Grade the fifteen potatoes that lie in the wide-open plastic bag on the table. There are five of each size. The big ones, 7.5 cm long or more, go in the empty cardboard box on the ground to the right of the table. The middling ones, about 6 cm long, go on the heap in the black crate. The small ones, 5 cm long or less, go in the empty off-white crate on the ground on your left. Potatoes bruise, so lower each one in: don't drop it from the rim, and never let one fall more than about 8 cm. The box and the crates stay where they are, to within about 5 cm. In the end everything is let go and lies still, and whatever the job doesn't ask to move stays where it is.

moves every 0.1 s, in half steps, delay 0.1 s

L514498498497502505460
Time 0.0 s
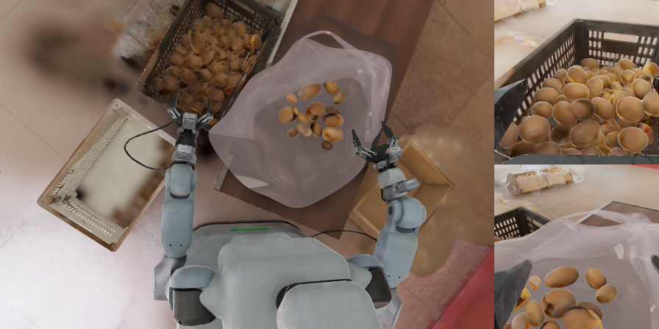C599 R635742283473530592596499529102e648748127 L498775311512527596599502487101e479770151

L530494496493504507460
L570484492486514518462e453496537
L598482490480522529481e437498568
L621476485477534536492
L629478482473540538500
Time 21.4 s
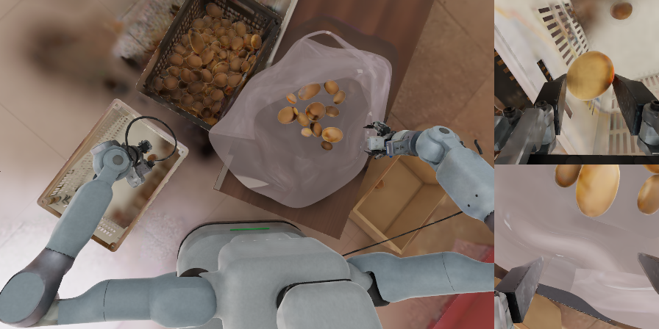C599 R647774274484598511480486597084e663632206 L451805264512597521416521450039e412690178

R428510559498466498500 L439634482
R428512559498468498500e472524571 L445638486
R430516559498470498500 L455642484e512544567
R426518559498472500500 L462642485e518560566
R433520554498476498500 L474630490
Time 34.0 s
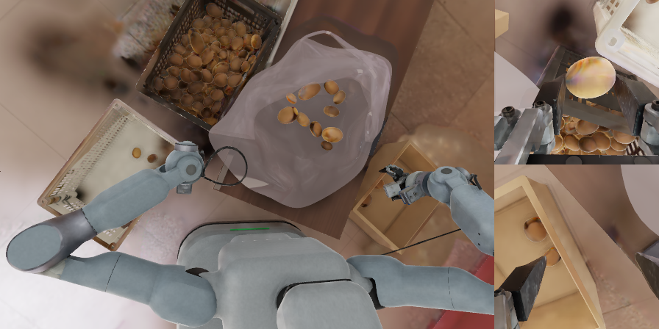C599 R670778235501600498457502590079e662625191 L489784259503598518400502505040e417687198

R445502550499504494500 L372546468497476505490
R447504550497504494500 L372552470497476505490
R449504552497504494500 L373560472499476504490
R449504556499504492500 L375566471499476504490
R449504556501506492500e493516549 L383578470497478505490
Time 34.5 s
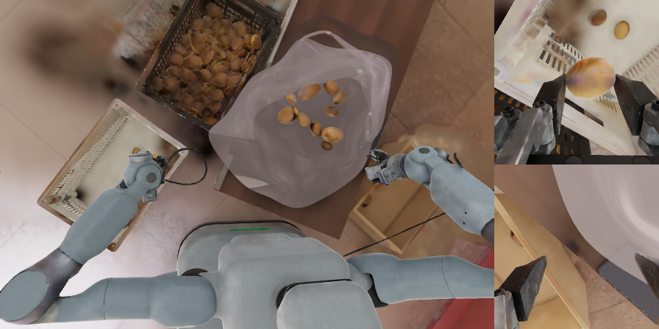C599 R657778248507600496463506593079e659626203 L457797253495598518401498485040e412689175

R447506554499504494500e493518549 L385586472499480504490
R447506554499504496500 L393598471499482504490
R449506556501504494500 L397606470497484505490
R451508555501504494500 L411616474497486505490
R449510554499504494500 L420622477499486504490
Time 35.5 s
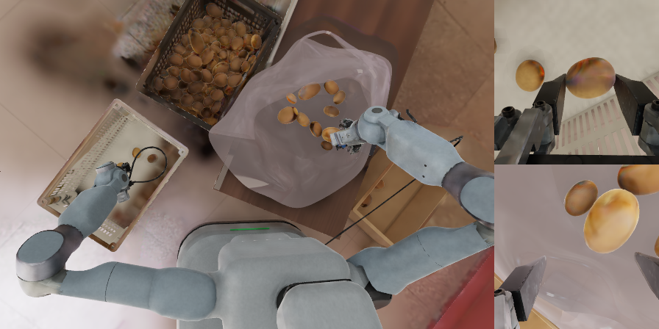C599 R633782273516599495472510596079e646633229 L422853246488598517407494465040e415699192

R479506521 L485562492498496502490
R488504516500500498500 L487546496
R490504514 L493538497
R495502507 L493520495
L495506495
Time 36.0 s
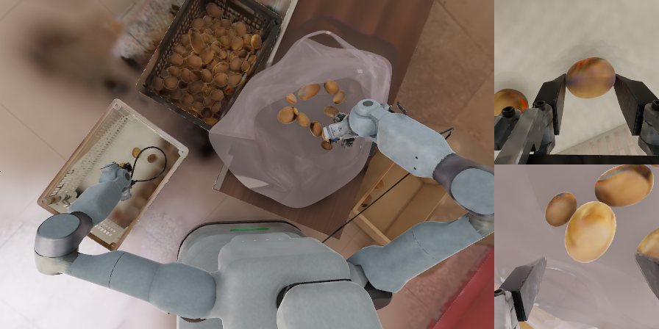C599 R629782277517598495472510596079e643635232 L421864246486598516407493463040e418707199

L497502496
L497502496
L497502496
L497502496
hold
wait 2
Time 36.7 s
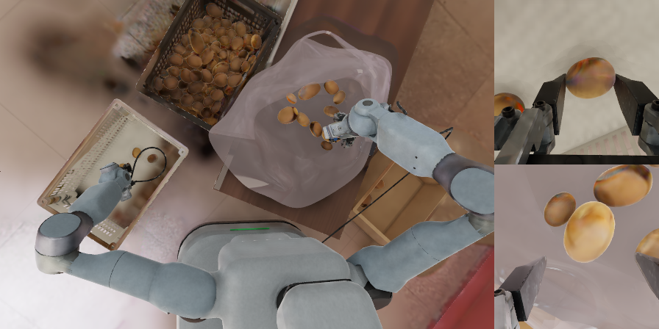C599 R630782277517598495472510596079e643637234 L421864245486598516407493463040e418707199

hold
R500514500 L500500500500500500517
R502526500 L500498500500500500517
R504552499 L500490500500500500515
R506572499 L500480500500500500505
R507570495 L501456504
R507558495 L503438506
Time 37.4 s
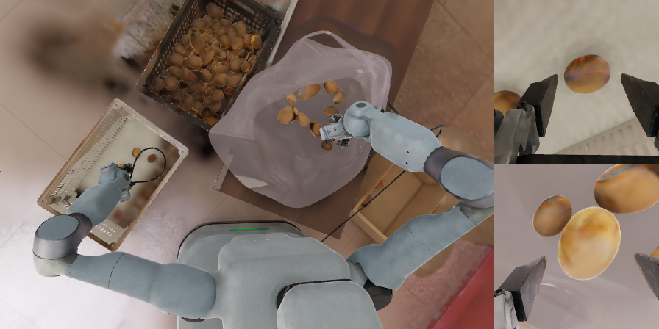C599 R631795276517598495472510596079e643643238 L420860244486598515407492463055e417704195

R506538499 L505412509
R504524497 L508394511
R502510502500502500468 L508380513
R500504502500502500468e510508501 L510372515
R500500502500500500460e510506499 L512370516
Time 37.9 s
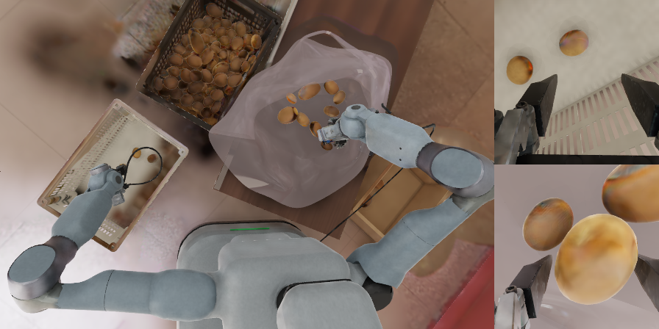C599 R632801276517598494473510596063e644648242 L419834243486598514408492463055e413692179

R498500500500500500460 L515370518
R498490500500500500460 L525370519
R500478500500500500460 L531370522
R500448502 L542382526506502499500
R498426502 L544392526506502499500e505480475
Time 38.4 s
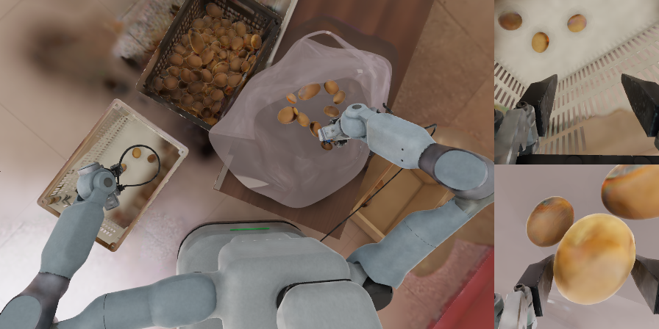C599 R632797275518598493473511596063e645646239 L425803245486598514408493462055e413685161

R497430505 L537422521e503480492
R499446504 L524452513
R500474500 L511478505
R500492502e511498490 L503490504
Re511502494 L498496502
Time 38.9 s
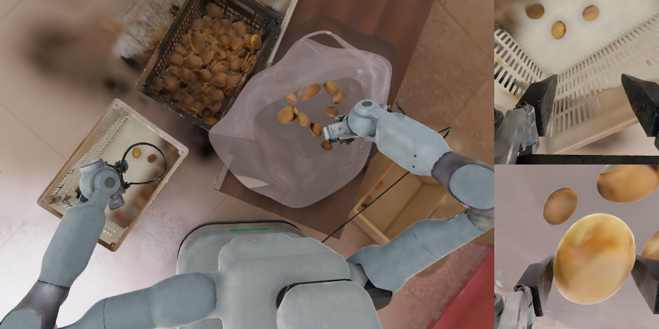C599 R632786276518598494473511596063e645638234 L430792248487598516407494463055e413683158

L498496500
L498496502
hold
hold
hold
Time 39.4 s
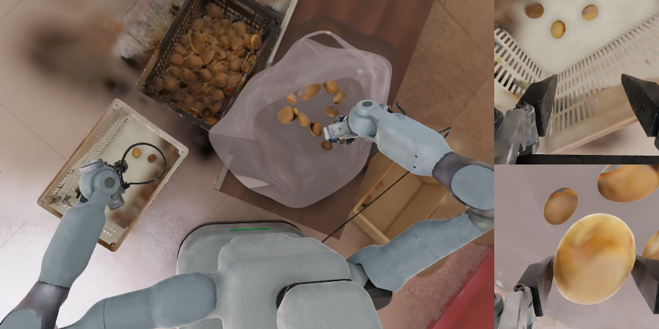C599 R632786276518598494473510596063e647638232 L430792248487598516407494463055e413684159

hold
R512494496 L512490502500500500494
R525490490502500502490 L527480502500498498494
R560478481 L566470509499496492500
R587470471505500503490 L595464513497494490500
R612468466507500503490 L624466519496494486500
R622470460507502505490 L636472521496492484500
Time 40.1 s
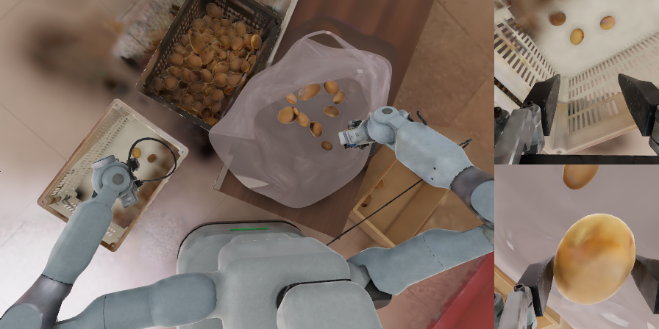C599 R648781271515599497471507595063e657636219 L448785249493599512410498457050e413686166

R628474460509504505490e575498388 L640480520495492482500
R630478459509502505490e569506387 L640484518493490483500
R627486458509502507490 L640488516492488483500
R634490461511504505490 L642490516491488481500
R636498460511504505490 L640492516491488481500e524548598
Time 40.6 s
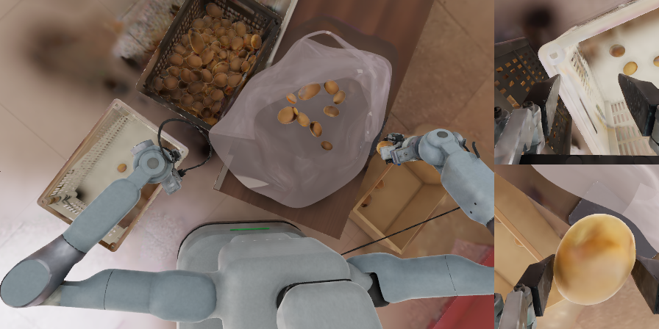C599 R681777260510599505471499596063e672636196 L486781253508600505416510447050e415695190

R635504458509502505490 L636492517489486481500e532550596
R633522459509504505490e535534450 L639494512487486480500
R632536461509504505490e539548462 L635494515487486480500
R616564463509504505490 L638492517487486480500
R611580468508504503490 L638494519485484482500
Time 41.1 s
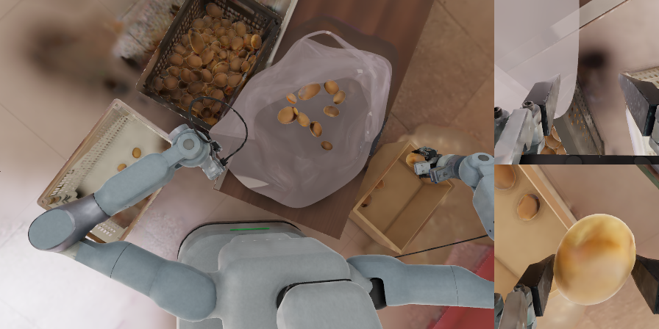C599 R712785251505599513471489595063e681647184 L522778257526597496426517435050e425705215

R587602469505502503490 L640494516485484482500e563520588
R575614475504502501490 L638494517485484480500e566516579
R552624484 L634496519483486482500
R543626490504502501490 L636498521483486482500
R530628496 L638502521484486484500
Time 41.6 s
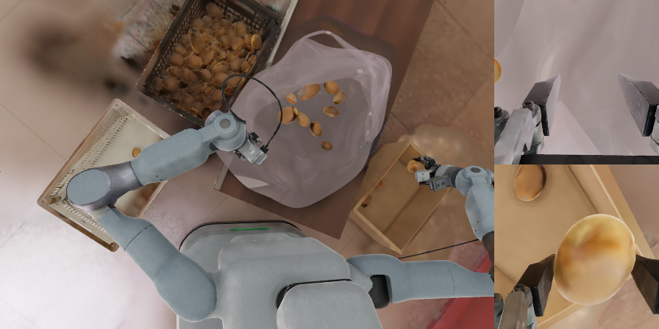C599 R728816245503599516470485594063e690677179 L559775261543589487439519423050e444712235

R526628498504504501490 L636504521482486484500
R521626505507504503490 L636508521482486484500
R524620511507504503490 L637514523484486484500
R522606511506506501490 L636524521484488486500
R521594509506506501490 L632532521482488488500
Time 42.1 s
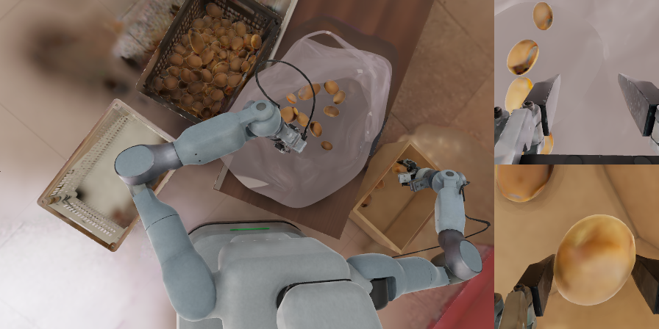C599 R732849243502598518471483594063e687717174 L595777266557580480450515415050e468723246

R519572503 L616538520484490490500
R516556500 L602542520487490492500
R514534502 L567536515491492495500
R510526501 L540528508493496497500
R508512501 L515516508e515496504
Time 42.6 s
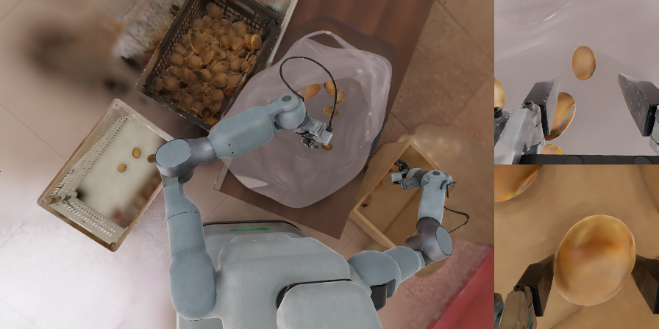C599 R735864243501598519472482594063e680733181 L617784269564574477455510411050e487730249

R504502501 L507508503e503492506
R504496501 L499506504
L498504500
L500504500
hold
hold
